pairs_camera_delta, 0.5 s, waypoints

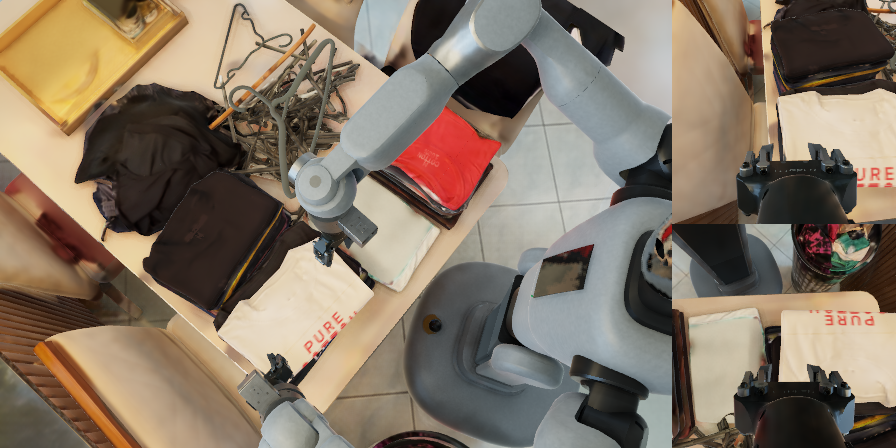R 6 64 1155, 6 43 90, -69 67 -27, 52. L -150 275 1099, -32 -11 94, 70 -70 15, 52. Camera 1335, 1 -26 -97

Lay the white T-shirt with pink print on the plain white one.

R: position x=+0 y=+17 z=+46 rotation rx=-0.1 ry=-0.3 rz=-0.8 grip=-1 | L: position x=-12 y=-3 z=+47 rotation rx=+0.0 ry=+0.2 rz=-0.9 grip=-1
